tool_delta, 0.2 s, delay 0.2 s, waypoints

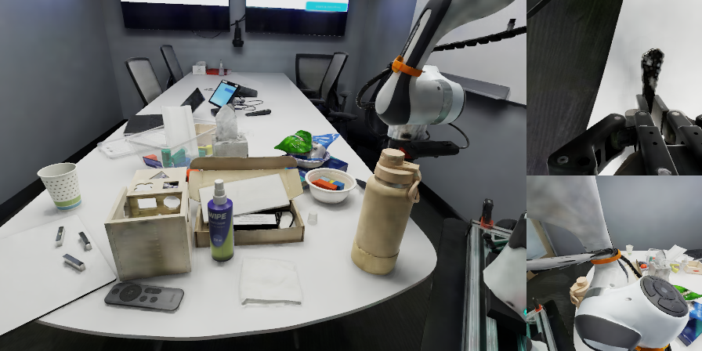R 379 401 689, -1 99 -11, -95 -4 -30, 11. Camera 449, 1 45 89, 100 -2 0

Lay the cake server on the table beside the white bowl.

R496498513499500500521
